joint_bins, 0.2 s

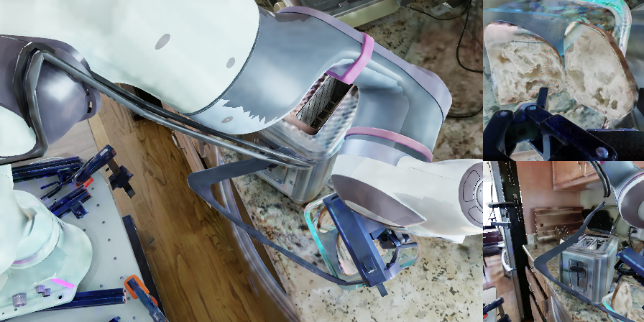R joints -7 19 -20 -116 30 122 -48, 520 -185 76, -1 35 -94, -2 94 35, 88. Camera 222 -351 846, 18 38 -91, 90 -43 0

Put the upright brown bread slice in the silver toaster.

128 128 128 128 128 128 128 255
